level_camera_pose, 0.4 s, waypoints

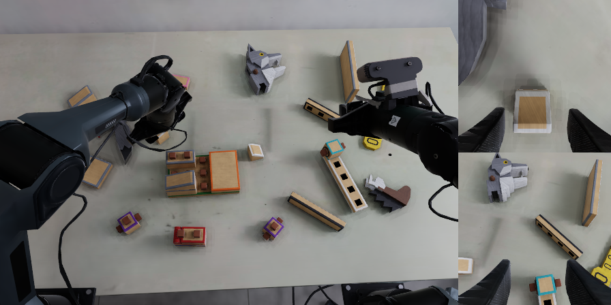R 238 485 325, -13 72 69, 98 0 19, 42. L -144 671 388, -18 96 19, 70 -1 71, 52. Camera 717, 2 90 44, 100 -2 0
R559621331487572569598500519042 L464668347482596519570499571052

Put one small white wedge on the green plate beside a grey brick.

R559621331487572568598500519044 L463673347482597518570500571053
